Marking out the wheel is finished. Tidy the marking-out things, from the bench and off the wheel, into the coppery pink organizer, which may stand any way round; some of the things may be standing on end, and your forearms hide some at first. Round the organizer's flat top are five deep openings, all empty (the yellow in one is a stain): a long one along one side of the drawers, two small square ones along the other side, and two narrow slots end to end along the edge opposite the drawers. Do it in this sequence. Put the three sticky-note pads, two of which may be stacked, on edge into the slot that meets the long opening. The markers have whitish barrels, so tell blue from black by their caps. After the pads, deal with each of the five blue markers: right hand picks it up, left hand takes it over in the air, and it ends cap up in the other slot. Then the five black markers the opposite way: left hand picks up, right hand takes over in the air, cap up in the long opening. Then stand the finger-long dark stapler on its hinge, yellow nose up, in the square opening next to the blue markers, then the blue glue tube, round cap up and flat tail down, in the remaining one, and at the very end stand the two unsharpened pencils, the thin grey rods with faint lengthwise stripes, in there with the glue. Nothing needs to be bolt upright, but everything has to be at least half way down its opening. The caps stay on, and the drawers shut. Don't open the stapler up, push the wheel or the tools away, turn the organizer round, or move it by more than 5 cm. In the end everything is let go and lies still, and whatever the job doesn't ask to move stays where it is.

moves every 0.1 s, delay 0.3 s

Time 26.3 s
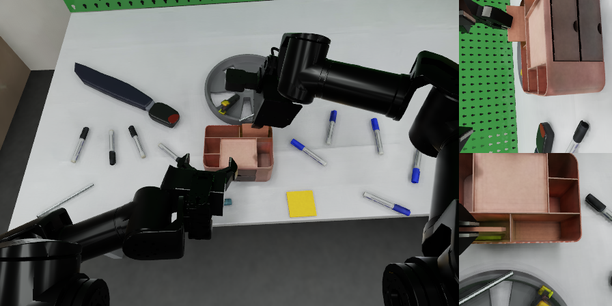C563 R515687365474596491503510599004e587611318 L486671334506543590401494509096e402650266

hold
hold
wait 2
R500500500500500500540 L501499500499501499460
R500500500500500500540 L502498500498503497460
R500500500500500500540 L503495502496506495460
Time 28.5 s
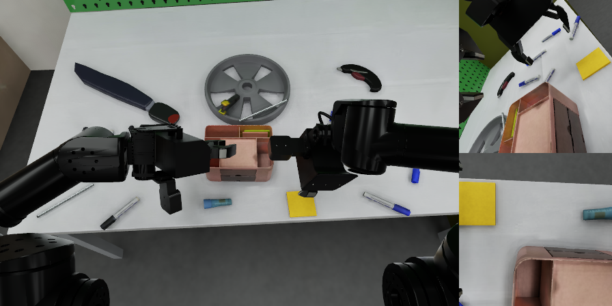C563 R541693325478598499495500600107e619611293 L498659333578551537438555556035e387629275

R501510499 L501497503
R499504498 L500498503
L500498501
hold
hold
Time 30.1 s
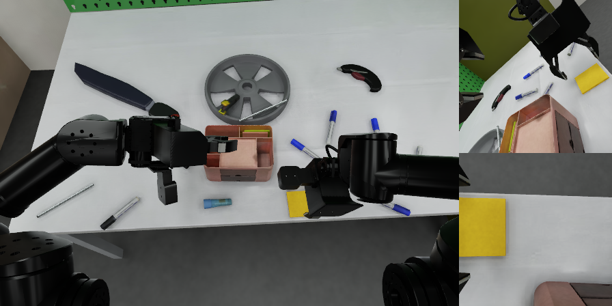C563 R546710317479598500495499600087e622616286 L500656334583547529445561557035e388629278

R498506499
R500503500
hold
hold
hold
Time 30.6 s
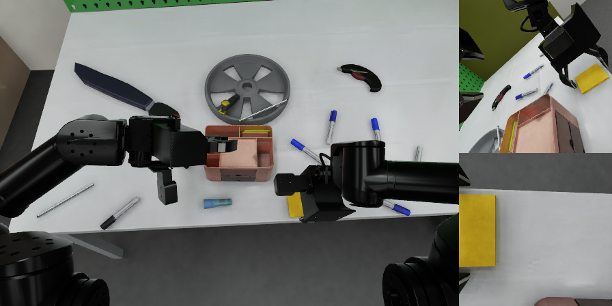C563 R545717316479598499495500600087e619620287 L499656334583547529445561557035e388629278

R500502500
R500503500
R500503500
R500503500
R500503500
R500504500
R501505500
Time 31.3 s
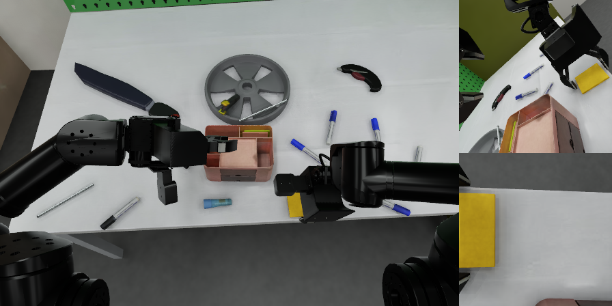C563 R545718316479598499495500600087e619620287 L499656334583547529445561557035e388629278

R500500500
R500500500
hold
hold
R500495500
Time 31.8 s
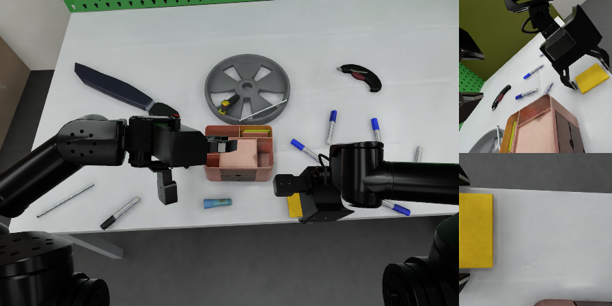C563 R545719316478598499495500600088e619620287 L499656334583547529445561557035e388629278

R500491500
R500493502
R502497503
R502499501
R501499501
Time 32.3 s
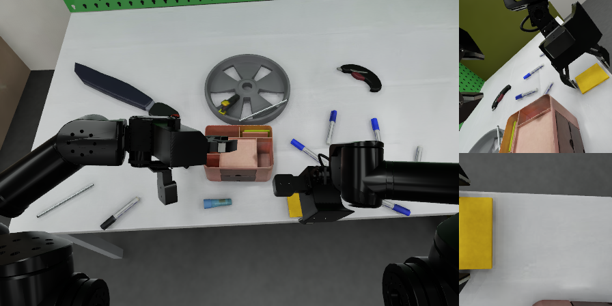C563 R544717315479598499495500600087e619620287 L499656334583547529445561557035e388629278

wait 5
R501500501500500500460
R501500500500500501460
R500500500500500501460
R501501500500500500460
R500501500500500500460
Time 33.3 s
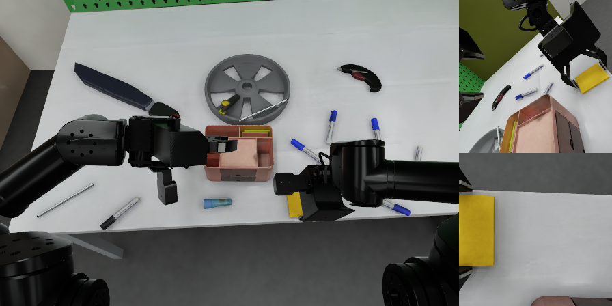C563 R544716316478598499495500600076e619619287 L499656334583547529445561557035e388629278

R500500500500500500460
R500490499
R499480499
R494463506503501503490
R491451512506502505490
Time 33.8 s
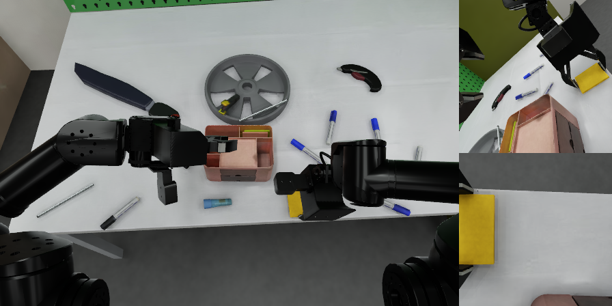C563 R545715315478598499495500600073e620618286 L499656334583547529445561557035e388629278

R482448520512504511490
R476451526516507515490
R473457525516508516490
R472461522515507516490
R470463523516507517490
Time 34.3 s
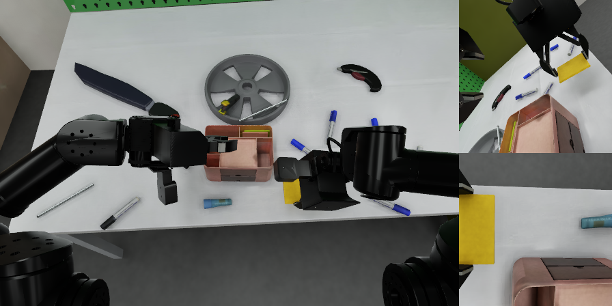C563 R538696322467594512500487599073e624613284 L499656334583547529445561557035e388629278

R469465524517507518490
R472472520514506516490 L501503503498501498500
R475478517512505514490 L502506507496503495500
R481487513509504510490 L511513512495504493500
R486494508506502507490 L519518515494505492500
